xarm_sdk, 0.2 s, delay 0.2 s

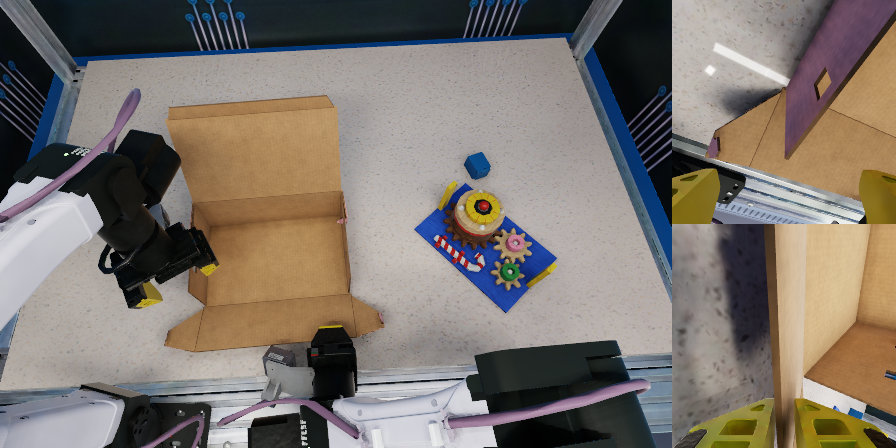R 116 14 35, 82 0 -58, 58 0 82, 9. L 190 229 117, -14 -8 -99, 48 -88 0, 69. Camera -1 6 696, 42 -1 -91, -5 -100 -1
right.set_servo_cartesian([116.3, 14.4, 35.2, 125.4, 0.1, 90.3])
right.set_gripper_position(82)
left.set_servo_cartesian([190.5, 229.4, 116.5, 179.9, 9.4, 28.6])
left.set_gripper_position(635)

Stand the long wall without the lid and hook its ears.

right.set_servo_cartesian([117.2, 14.2, 37.7, 133.4, 0.2, 90.7])
right.set_gripper_position(76)
left.set_servo_cartesian([190.4, 229.4, 116.4, 179.9, 9.3, 28.6])
left.set_gripper_position(641)
